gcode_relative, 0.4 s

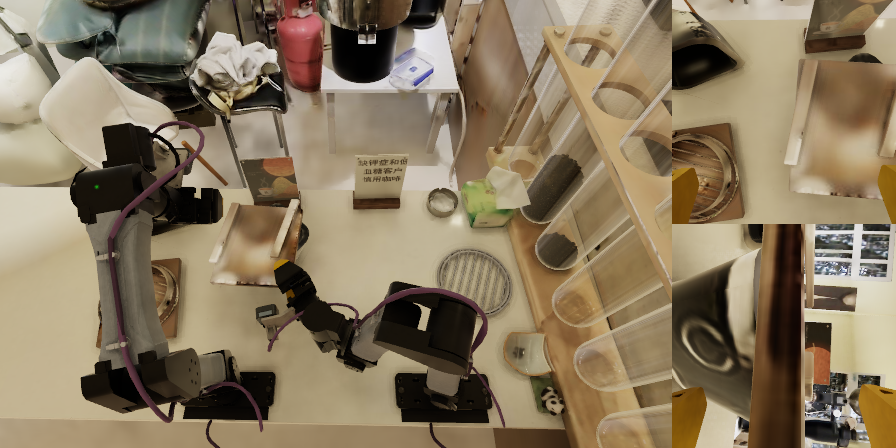R 216 111 123, 80 60 -11, 6 9 99, 81. L 274 276 305, 48 1 -88, 0 -100 -1, 93. Camera -126 -25 905, 52 3 -86, 1 -100 -2

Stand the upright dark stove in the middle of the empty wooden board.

T1 G91 G1 X0.4 Y-0.1 Z1.2 A0.2 B0.0 C0.0 S81.4
